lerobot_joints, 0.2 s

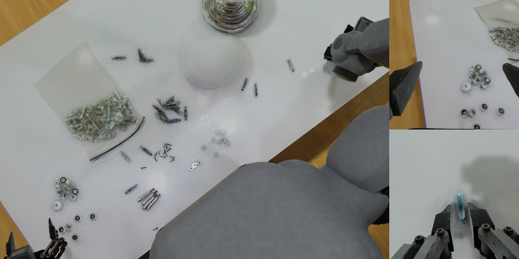R joints -21 12 -78 91 154 17 25, 209 -545 15, 12 -24 -96, -89 -46 0, 21. L joints 118 -54 -45 -116 -28 4 12, 301 329 195, 79 -24 -57, -28 -96 1, 88. Camera 100 16 1420, 13 -10 -99, -59 -80 0
{"right_j1.pos": -21.2, "right_j2.pos": 12.1, "right_j3.pos": -77.9, "right_j4.pos": 91.0, "right_j5.pos": 153.5, "right_j6.pos": 16.8, "right_j7.pos": 24.6, "right_grip.pos": 24, "left_j1.pos": 117.8, "left_j2.pos": -53.6, "left_j3.pos": -45.5, "left_j4.pos": -115.5, "left_j5.pos": -28.3, "left_j6.pos": 3.5, "left_j7.pos": 12.0, "left_grip.pos": 100}

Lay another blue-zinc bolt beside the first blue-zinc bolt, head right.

{"right_j1.pos": -21.5, "right_j2.pos": 12.6, "right_j3.pos": -78.1, "right_j4.pos": 90.3, "right_j5.pos": 153.7, "right_j6.pos": 16.7, "right_j7.pos": 24.3, "right_grip.pos": 22, "left_j1.pos": 117.8, "left_j2.pos": -53.6, "left_j3.pos": -45.5, "left_j4.pos": -115.5, "left_j5.pos": -28.3, "left_j6.pos": 3.5, "left_j7.pos": 12.0, "left_grip.pos": 100}
